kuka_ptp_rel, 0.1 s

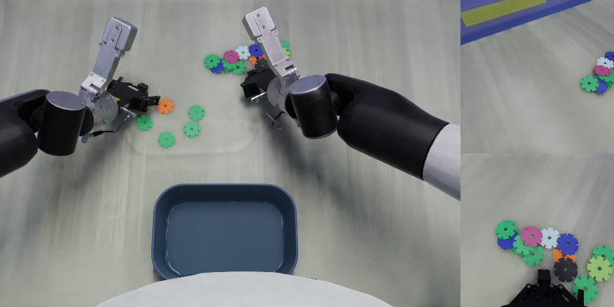R joints 72 28 -105 -74 97 16 -22, 577 -47 11, 59 32 -74, 47 -88 0, 0. L joints -75 44 112 -83 -93 13 12, 545 173 13, 59 -32 -75, -47 -88 0, 0. Camera 145 -1 860, 30 0 -95, 0 -100 0

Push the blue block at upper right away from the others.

R: PTP_REL {A1 0.27, A2 -1.86, A3 0.23, A4 3.55, A5 -0.07, A6 0.56, A7 1.73}
L: PTP_REL {A1 -0.40, A2 0.23, A3 -0.19, A4 -0.40, A5 -0.07, A6 0.07, A7 0.18}
